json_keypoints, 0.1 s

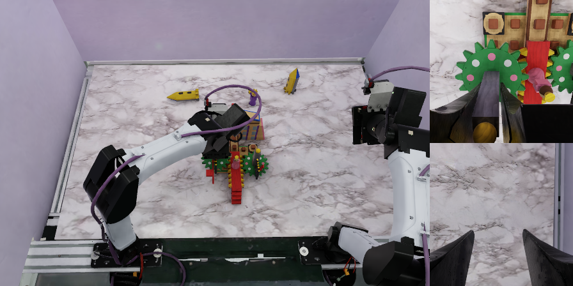R 280 -375 224, 70 -12 -70, 1 -99 17, 56. L 275 41 112, 49 0 -87, 0 -100 1, 18. Camera -166 52 944, 50 -1 -87, -1 -100 0
{"right": {"points": [195.9, -361.4, 308.3, 279.7, -338.2, 217.3, 280.3, -412.7, 230.3]}, "left": {"points": [217.0, 41.5, 216.9, 275.5, 22.0, 112.2, 275.5, 60.0, 112.0]}}

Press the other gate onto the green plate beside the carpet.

{"right": {"points": [195.9, -361.3, 308.5, 279.7, -337.8, 217.5, 280.4, -412.8, 230.6]}, "left": {"points": [215.1, 39.9, 206.1, 274.3, 29.6, 101.7, 274.2, 49.6, 101.6]}}
